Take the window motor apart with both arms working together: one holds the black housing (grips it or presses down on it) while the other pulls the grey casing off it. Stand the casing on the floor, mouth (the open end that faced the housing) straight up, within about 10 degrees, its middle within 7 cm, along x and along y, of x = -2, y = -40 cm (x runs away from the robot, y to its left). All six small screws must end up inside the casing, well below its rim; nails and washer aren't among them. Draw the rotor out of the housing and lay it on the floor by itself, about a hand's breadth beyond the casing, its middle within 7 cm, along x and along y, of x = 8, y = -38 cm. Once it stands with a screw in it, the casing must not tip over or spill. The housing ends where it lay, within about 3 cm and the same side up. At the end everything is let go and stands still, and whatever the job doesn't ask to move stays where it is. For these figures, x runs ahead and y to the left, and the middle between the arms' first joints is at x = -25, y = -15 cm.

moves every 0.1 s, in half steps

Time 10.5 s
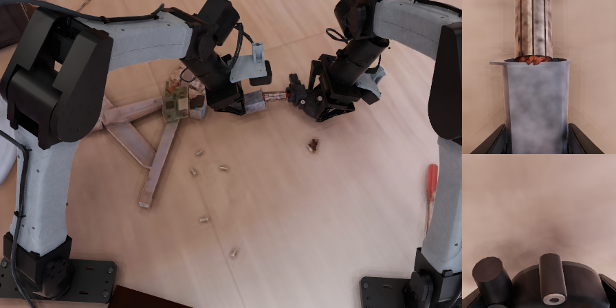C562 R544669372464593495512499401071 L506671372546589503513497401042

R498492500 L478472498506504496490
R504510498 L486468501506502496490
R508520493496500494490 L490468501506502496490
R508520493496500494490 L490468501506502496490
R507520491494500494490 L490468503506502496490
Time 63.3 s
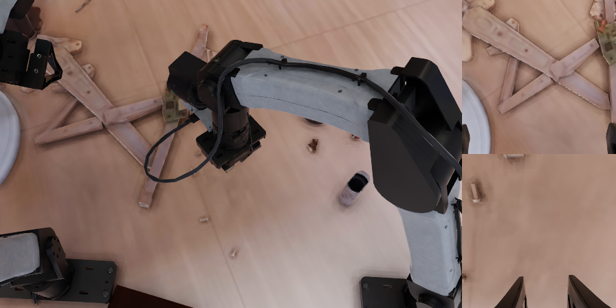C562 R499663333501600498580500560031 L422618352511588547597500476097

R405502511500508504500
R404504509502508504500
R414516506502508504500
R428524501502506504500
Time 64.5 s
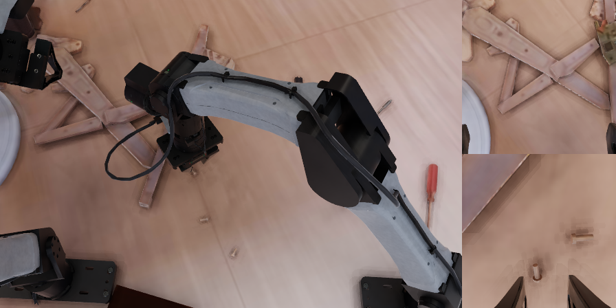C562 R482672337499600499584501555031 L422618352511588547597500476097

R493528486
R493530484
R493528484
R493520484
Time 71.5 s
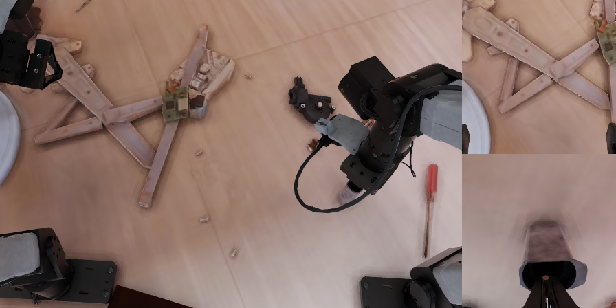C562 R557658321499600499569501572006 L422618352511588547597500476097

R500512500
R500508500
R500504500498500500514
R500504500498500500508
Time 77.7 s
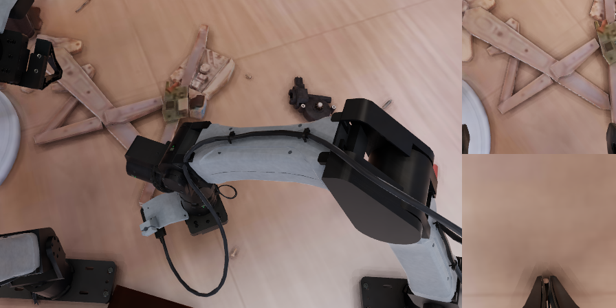C562 R489676310504600498464504593006 L422618352511588547597500476097

R515426507500508504495
R517414515505518512495
R540416521505530514495
R564426521505540512495
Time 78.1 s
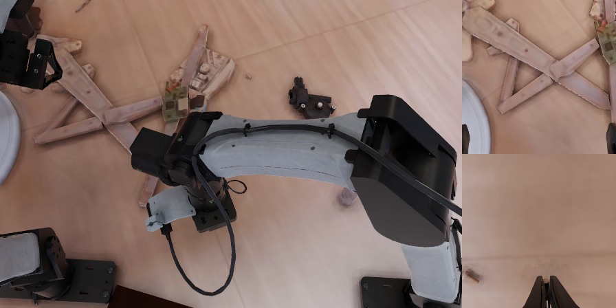C562 R494668310504600498469504595006 L422618352511588547597500476097

R580442526503546508495
R584454524502548506495
R582456520502548506495
R580454520502548506495
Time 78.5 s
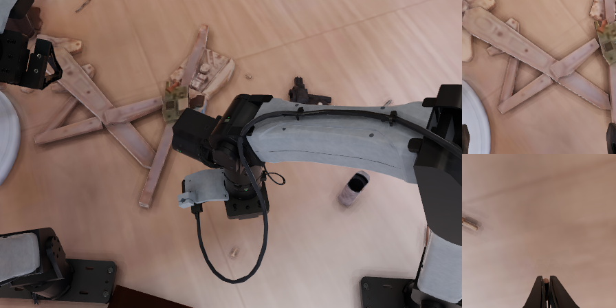C562 R508664313504600497490504599006 L422618352511588547597500476097

R578454520504550506495
R580456520504550506495
R582458518504548506495
R584458520504548506495
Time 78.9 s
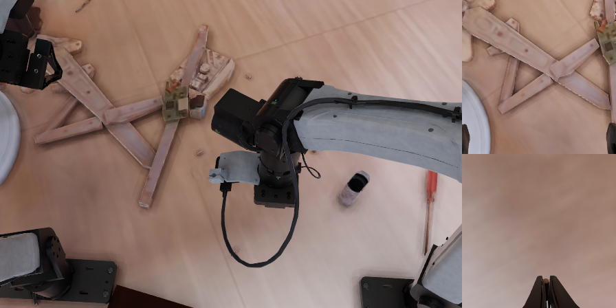C562 R520660316503600497513502599006 L422618352511588547597500476097

R584462518504548506495
R586464518502548504495
R585468516502548504495
R583470516504546504495
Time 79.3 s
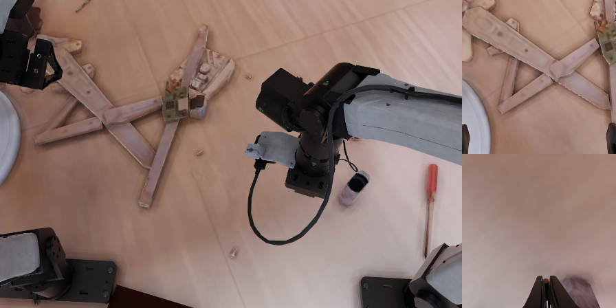C562 R534657319502600497536502593006 L422618352511588547597500476097

R585474514504544504495
R581476512504542504495
R559480508504532504495
R549482507502528504495
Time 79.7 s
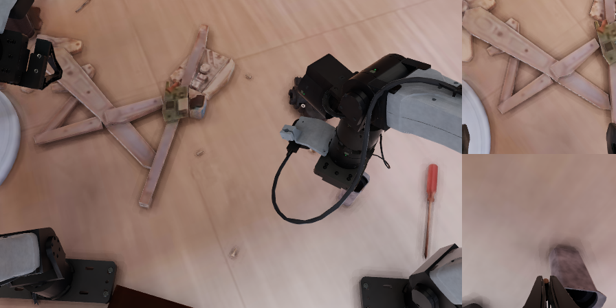C562 R546655321501600498553502585006 L422618352511588547597500476097

R548484505502526502495
R548486505502526502495
R542484503504522504495
R534490502504518504495
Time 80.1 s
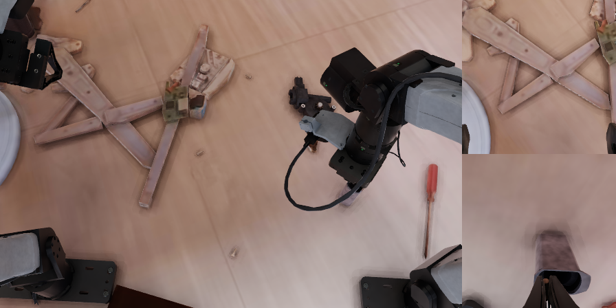C562 R552655322501600497562502579006 L422618352511588547597500476097

R528494500504516502495
R524498498502514502495
R522496500504512502495
R520496503504512504495
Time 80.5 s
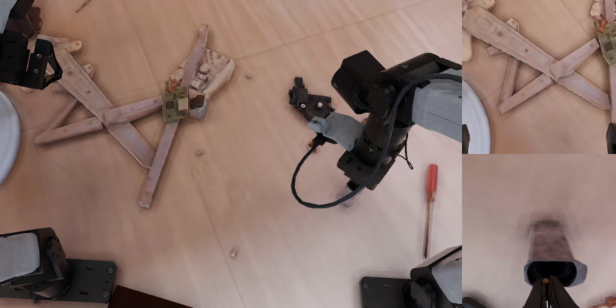C562 R556656322502600495566503575006 L422618352511588547597500476097

R519496507506512504495
R515494507506510504495
R508490505506508504495
R506488504506506504495
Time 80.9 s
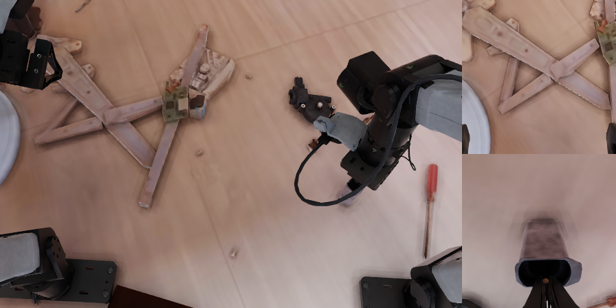C562 R557657322502600495568503574006 L422618352511588547597500476097

R504488504506506504495
R504488504506506504495
R504488506506506504495
R502490504506504504495
R500494502
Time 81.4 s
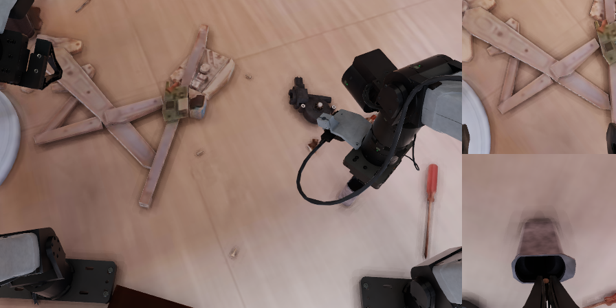C562 R558656322500600498569501573006 L422618352511588547597500476097

hold
hold
hold
hold
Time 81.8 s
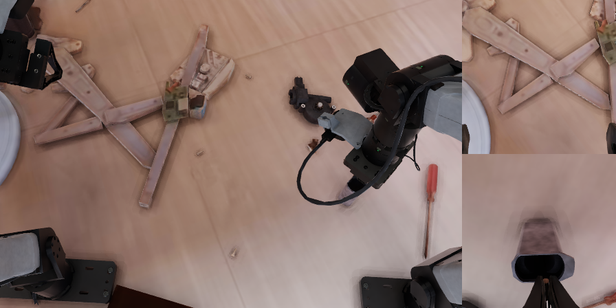C562 R558656322500600498569501572006 L422618352511588547597500476097

R500510500
R498520500
R498524498
R498522496
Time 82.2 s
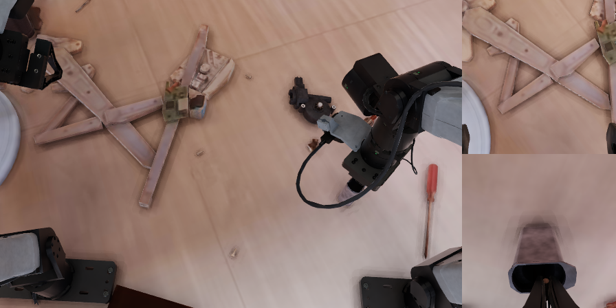C562 R558658323499600500569501572006 L422618352511588547597500476097

R500516496
R498510496
R498506498496498498514
R498504498496498498508
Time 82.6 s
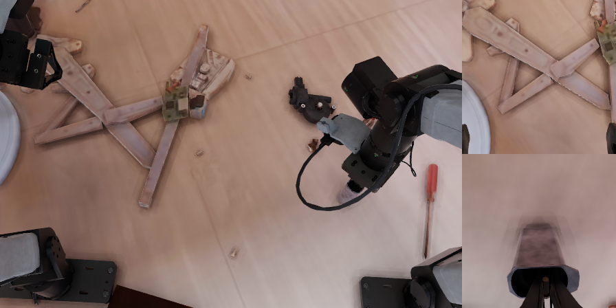C562 R558659323499600499569501572012 L422618352511588547597500476097

R498504498
R498504498
R498504498
hold
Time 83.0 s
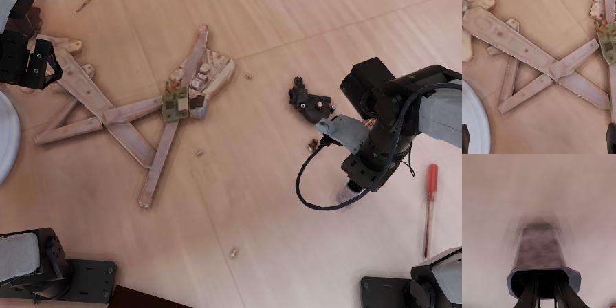C562 R558660322500600498569501572014 L422618352511588547597500476097

hold
R490476497500506500500
R481454493500510502500
R455456489504526502509
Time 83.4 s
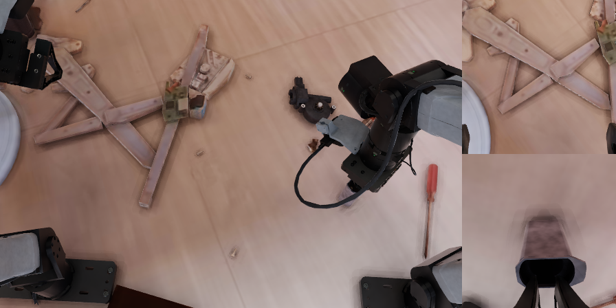C562 R557658321501600496571502570016 L422618352511588547597500476097

R431470485508540503509
R420484474506552504512
R420490470506562504508
R422494470504566502506
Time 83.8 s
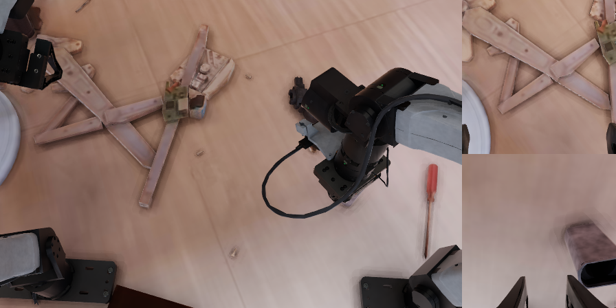C562 R545656315501600497583500556030 L422618352511588547597500476097

R424498469502568502500
R422502474504570504500
R418504476504570504500
R416506474504570504500
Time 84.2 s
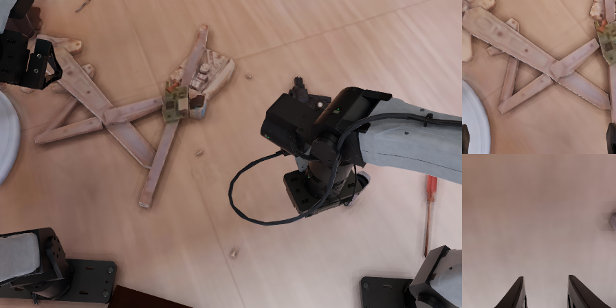C562 R533658309503600497596498530031 L422618352511588547597500476097

R416506472504570504500
R416506470504568504500
R414506472504568506500
R414508472504568506500
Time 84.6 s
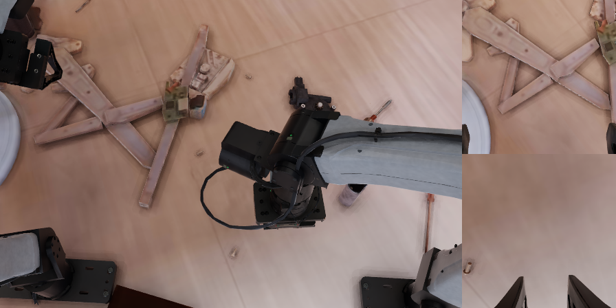C562 R521661303502600498600498500031 L422618352511588547597500476097

R414508470504568504500
R413508468502568504500
R413508468504568504500
R424518473504560504500
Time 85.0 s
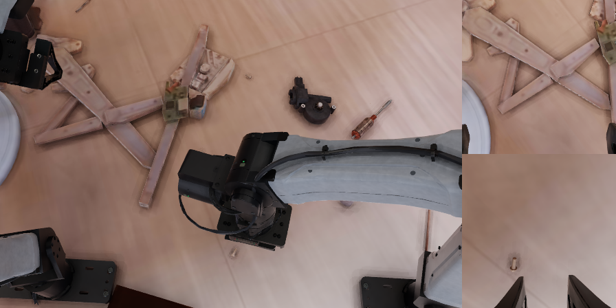C562 R508664297503600498596497471031 L422618352511588547597500476097

R436526479504552504500
R457520487502538504500
R473522494502524504500
R480522499502514504500
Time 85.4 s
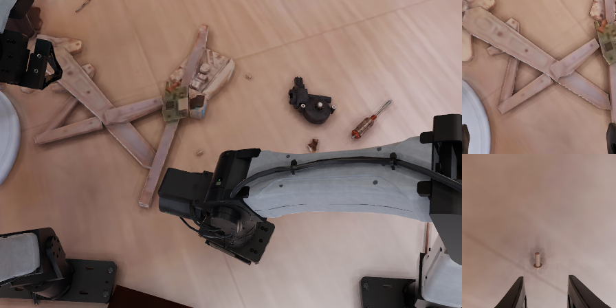C562 R502668295501600499589498454031 L422618352511588547597500476097

R488526499502506502500
R498530496
R504526494
R508526493
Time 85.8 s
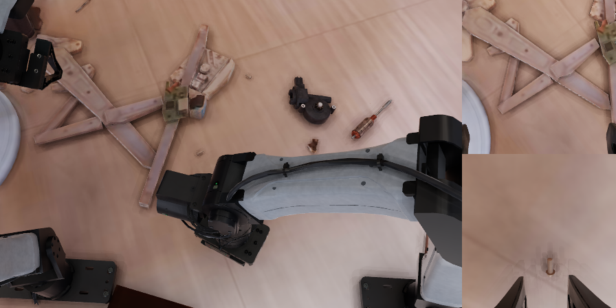C562 R500671296499600499588500452031 L422618352511588547597500476097

R506524494
R506526494
R508528493
R508526493
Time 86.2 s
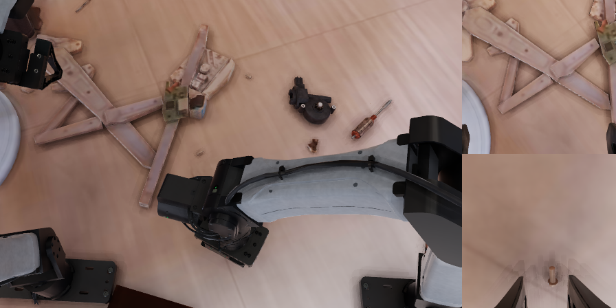C562 R500674296499600499588500452031 L422618352511588547597500476097

R508520493
R508514493
R506510494
R506510494
R506510494
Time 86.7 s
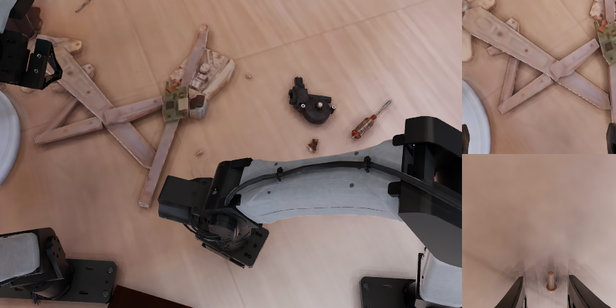C562 R500675295500600499588500452031 L422618352511588547597500476097

R506510494
R506508496
R504506500
hold
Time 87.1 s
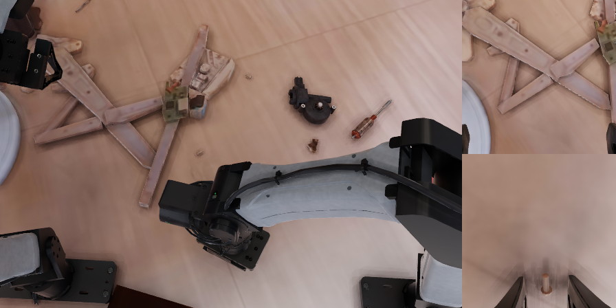C562 R501676295501600499588499453031 L422618352511588547597500476097

hold
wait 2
R500472502
R500444504
R497456508
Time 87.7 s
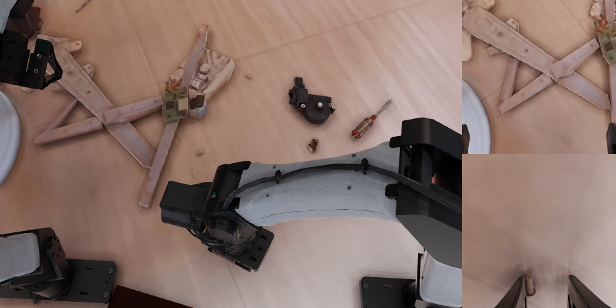C562 R504675294506600498588494453031 L422618352511588547597500476097

R479470514505500512500
R483482515505500512500
R487488513505500512500
R491494511503500508500
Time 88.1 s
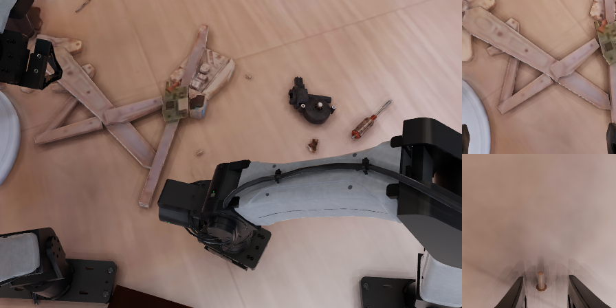C562 R502675294503600499588497453031 L422618352511588547597500476097

R497498508
R497500508
R501506508
R503504508
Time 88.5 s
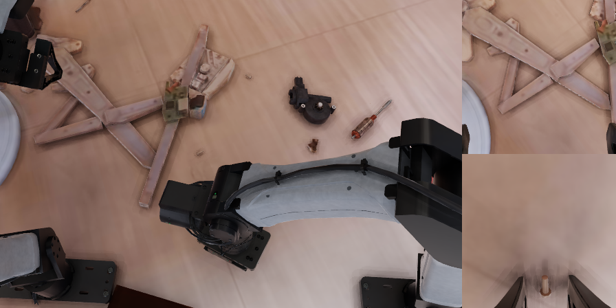C562 R501676295501600499588498453031 L422618352511588547597500476097

R502500506
R502500506
R502500506
R502500506
R502500506
R502500506
R502500506
R502500506
R502500506
R503500508
R503500508
R502500506
R502500506
R502500506500500502469
R502500506500500502469
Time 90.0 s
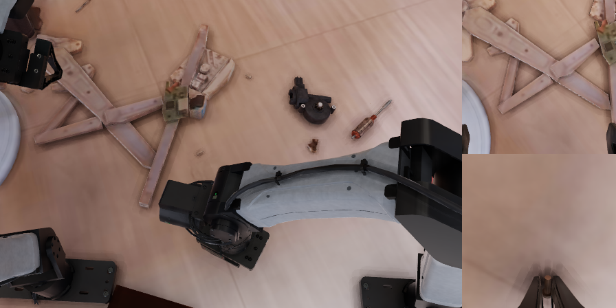C562 R501676295500600500588500453008 L422618352511588547597500476097

R508498503500500498491
R506498502500500498495
R506498502500500498495
R504500502500498500495
R504470502
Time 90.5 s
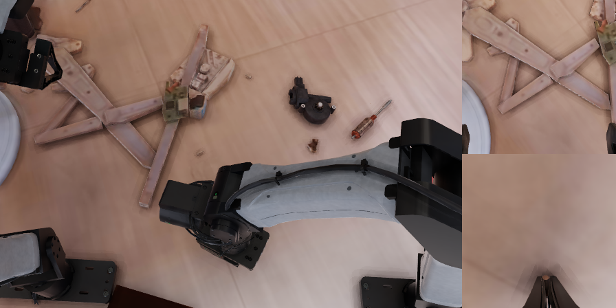C562 R501676295501600499588499453006 L422618352511588547597500476097

R504442504
R511424511500490504495
R498410526503480516495
R509418535503466520495
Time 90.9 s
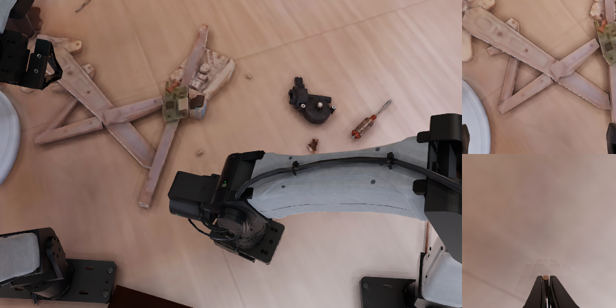C562 R508669296507600498590493458006 L422618352511588547597500476097

R523434538503456518495
R541448539503448514495
R557458534502442506495
R559462534502438506495
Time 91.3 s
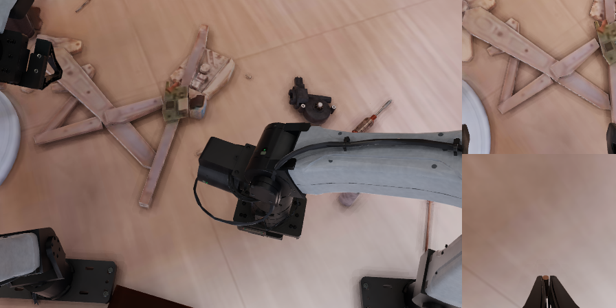C562 R517663302503600498598497479006 L422618352511588547597500476097

R557462534503438508495
R557462536503436508495
R557462536503436508495
R557464536502436506495
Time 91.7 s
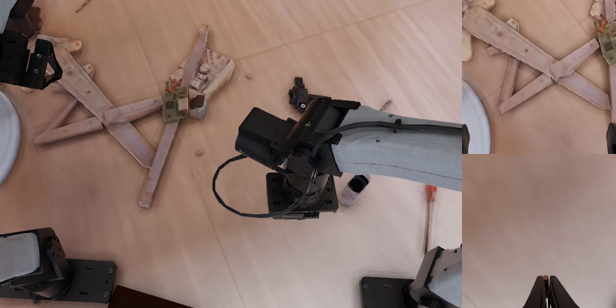C562 R528659307502600497600498506006 L422618352511588547597500476097

R559466536502434506495
R559470536502434506495
R561474538505434508495
R563478538504434506495
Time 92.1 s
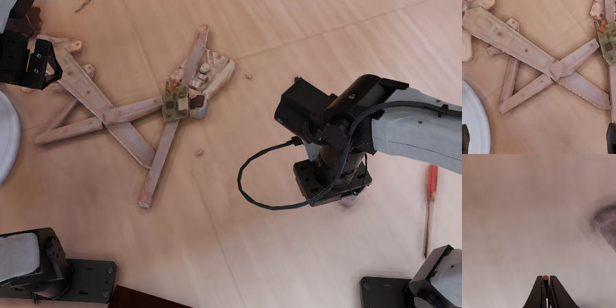C562 R540656313501600497595500532006 L422618352511588547597500476097

R561480534504434506495
R540482523504448506495
R534484522504452504495
R530484520504458504495
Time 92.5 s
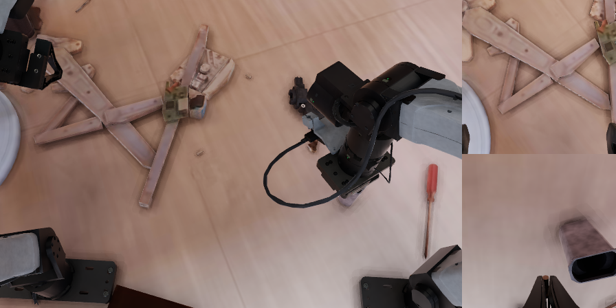C562 R549655318501600497584501554006 L422618352511588547597500476097

R531486520504464504495
R525486518504468506495
R515486513504476504495
R509490509504480504495
